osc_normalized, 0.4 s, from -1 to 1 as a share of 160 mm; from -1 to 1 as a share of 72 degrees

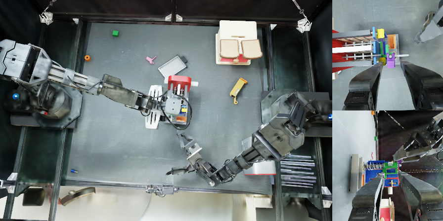R -100 -33 95, 77 63 -1, 0 0 100, 22. L -36 12 113, 5 -51 -86, -99 8 -10, 29. Camera -277 1 1035, 26 2 -97, 4 -100 -1

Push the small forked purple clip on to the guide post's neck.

[0.000, 0.000, 0.000, 0.000, 0.000, 0.000, 0.26, -0.001, 0.001, 0.005, 0.000, 0.000, 0.000, 0.02]
